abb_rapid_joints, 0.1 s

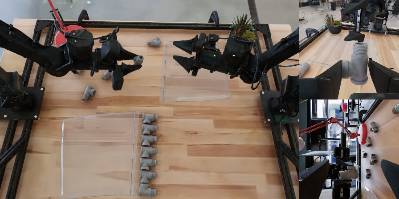R joints -20 96 21 69 2 88, 146 -76 145, 37 92 -11, -1 -12 -99, 72. L joints 18 91 27 48 6 0, 108 55 138, 18 -95 -26, -98 -20 3, 35. Camera -289 18 749, 39 -1 -92, 1 -100 1
T_ROB_R: MoveAbsJ [-20.2,96.3,21.2,69.3,1.6,87.8], vmax, fine, tool0;
T_ROB_R: g_MoveTo 71.5;
T_ROB_L: MoveAbsJ [17.8,90.7,27.3,48.2,6.4,0.2], vmax, fine, tool0;
T_ROB_L: g_MoveTo 34.7;

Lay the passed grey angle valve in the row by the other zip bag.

T_ROB_R: MoveAbsJ [-17.3,103.6,24.2,80.7,-4.3,90.6], vmax, fine, tool0;
T_ROB_R: g_MoveTo 72.2;
T_ROB_L: MoveAbsJ [20.0,104.5,27.2,76.3,7.8,-0.2], vmax, fine, tool0;
T_ROB_L: g_MoveTo 0.0;
